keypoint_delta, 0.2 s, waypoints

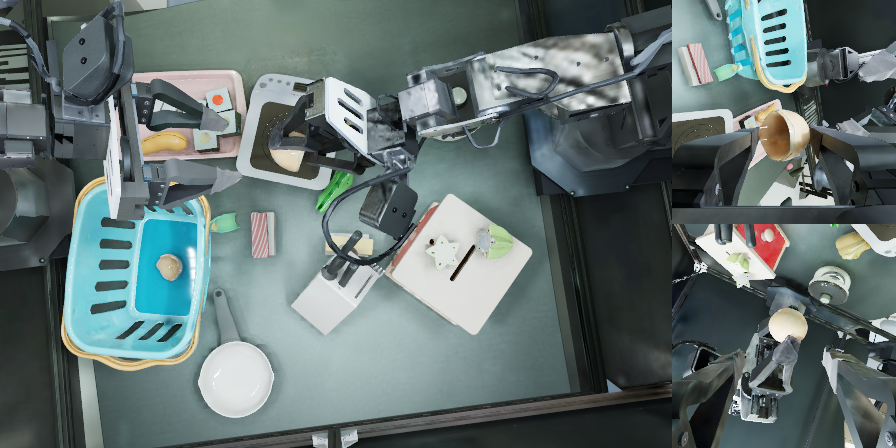R -114 466 105, 85 52 7, -30 38 88, 61. L -48 510 117, -82 56 -14, -57 -81 14, 44. Camera 774, 0 100 7, 100 0 0

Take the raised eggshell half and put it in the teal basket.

R500500500501498496499502504 L497494498523531493473461505
